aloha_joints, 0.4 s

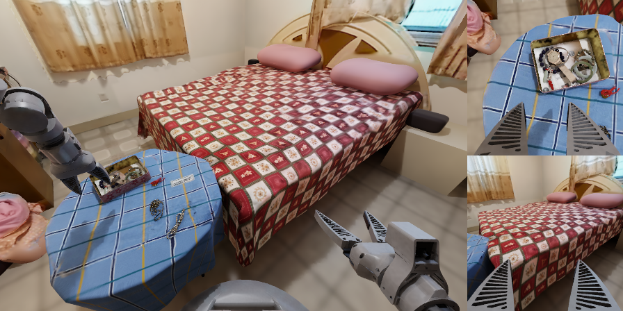R joints -129 4 7 -163 6 -16 6, 338 -250 179, 93 2 -36, 0 -100 -4, 119. L joints -86 74 156 -86 -150 42 45, 500 528 122, 22 14 -97, 52 -85 0, 80. Base. Camera 46 26 613, 78 1 -62, 1 -100 -1
[-1.508, 1.293, 2.729, -1.505, -2.625, 0.727, 0.791, 0.66, -2.244, 0.063, 0.127, -2.850, 0.110, -0.275, 0.107, 0.99, 0.000, 0.000, 0.000]

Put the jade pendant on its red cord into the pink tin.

done
